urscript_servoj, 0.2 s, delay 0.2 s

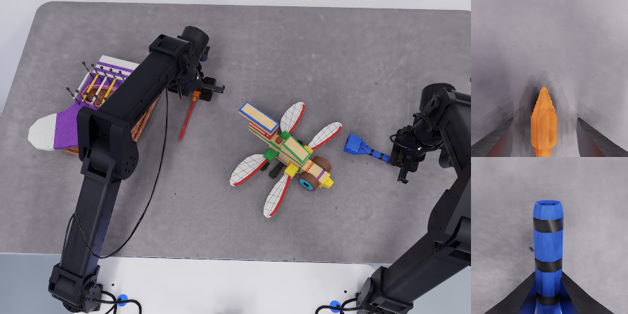R joints -17 104 75 -59 -4 96, 323 -384 49, 1 5 -100, -92 38 1, 16. L joints -23 147 134 -61 -1 -6, 520 106 13, 24 -8 -97, -26 -97 1, 42. Camera -12 -14 824, 39 1 -92, 3 -100 0
servoj([-0.2965, 1.8119, 1.3072, -1.0368, -0.0655, 1.6757]) # right
rq_move(209) # right
servoj([-0.3987, 2.5703, 2.3395, -1.0706, -0.0247, -0.1006]) # left
rq_move(134) # left

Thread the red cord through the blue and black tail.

rq_move(255) # right
servoj([-0.3929, 2.5811, 2.3453, -1.0713, -0.0161, -0.0945]) # left
rq_move(255) # left
